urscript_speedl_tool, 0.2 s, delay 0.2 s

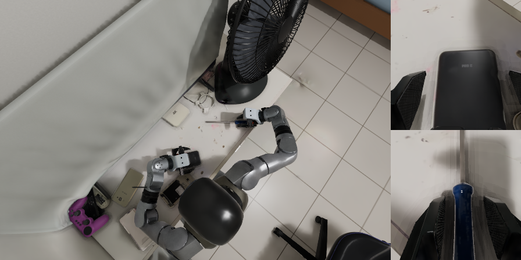R 207 871 295, -73 69 3, 2 -1 100, 35. L -18 852 118, 75 62 24, 22 11 -97, 82. Camera 884, 0 96 28, 100 0 0

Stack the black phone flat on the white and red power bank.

speedl(in_tool([0.069, 0.000, -0.069, 0.00, -0.01, 0.01]), a=5) # right
rq_move(137) # right
speedl(in_tool([-0.009, -0.010, 0.005, 0.00, -0.01, -0.02]), a=5) # left
rq_move(0) # left
